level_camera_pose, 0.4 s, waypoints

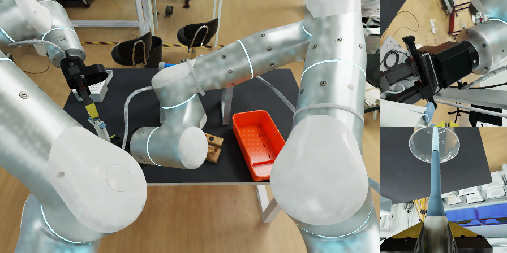R -262 650 458, -74 53 41, -49 -1 -87, 22. L -273 519 468, 47 42 -77, 22 -91 -36, 0. Camera 839, 1 77 63, 100 -1 0
R434663364426553541451499413022 L432630367547542423522409464000

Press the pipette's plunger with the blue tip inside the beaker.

R434662364427553542450499414000 L432632367547542422522409464000
